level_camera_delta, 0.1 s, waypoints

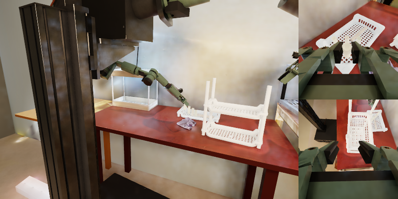R 561 93 722, -54 80 28, 47 1 88, 46. L 261 326 1189, 70 68 22, 29 0 -96, 18. Camera 429, 0 24 97, 100 -1 0

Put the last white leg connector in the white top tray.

R500503500501501500501 L517520501500504500482
